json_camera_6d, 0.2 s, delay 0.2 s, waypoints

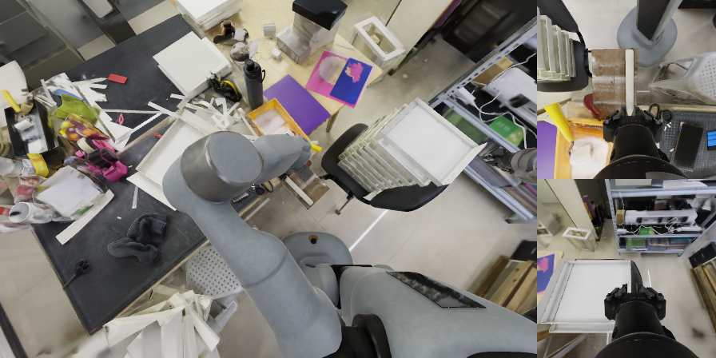R 788 -73 690, 40 -13 91, 67 72 -19, 24. L 78 -7 866, 1 25 97, -74 65 -16, 22. Camera 872, 0 -25 -97
{"right": {"position": [0.788, -0.073, 0.690], "rotation": [0.627, -0.682, -0.376, 0.668, 0.719, -0.191], "gripper": 0.024}, "left": {"position": [0.078, -0.007, 0.866], "rotation": [0.673, 0.714, -0.194, -0.740, 0.653, -0.164], "gripper": 0.022}}

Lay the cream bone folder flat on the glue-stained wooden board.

{"right": {"position": [0.789, -0.072, 0.691], "rotation": [0.621, -0.688, -0.375, 0.674, 0.713, -0.192], "gripper": 0.026}, "left": {"position": [0.078, -0.009, 0.866], "rotation": [0.674, 0.714, -0.191, -0.739, 0.654, -0.163], "gripper": 0.036}}
